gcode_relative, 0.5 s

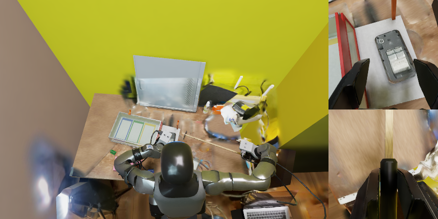R 159 -373 111, 15 31 -94, 90 -44 0, 18. L 272 40 84, 63 -32 -71, -52 -85 -8, 57. Camera -143 41 1156, 50 1 -87, -3 -100 -2

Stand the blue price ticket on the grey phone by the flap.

T1 G91 G1 X0.0 Y0.0 Z0.0 A0.0 B0.0 C0.0 S0.0
T2 G91 G1 X-20.2 Y16.1 Z27.4 A4.1 B0.6 C-19.6 S56.2
